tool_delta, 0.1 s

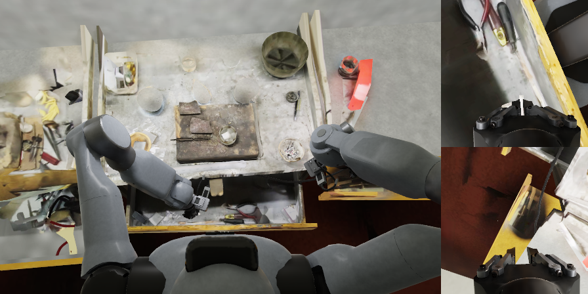R 412 961 286, 52 85 9, -41 16 90, 20. L -87 1337 206, 15 99 -8, -34 -3 -94, 5. Camera 1150, 0 94 34, 100 0 0

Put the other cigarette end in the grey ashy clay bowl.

R500500500500500500499 L500500498500500499495
